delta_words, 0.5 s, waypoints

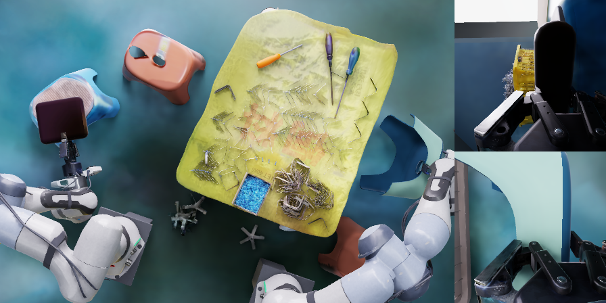R 792 1732 -72, -7 96 26, 92 17 -36, 46. L -639 1780 61, -20 0 98, 0 100 0, 38. Camera 1592, 0 100 0, 100 0 0

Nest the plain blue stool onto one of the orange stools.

R tipaway 0 close 41 L right 2 down 6 cw 1 open 40
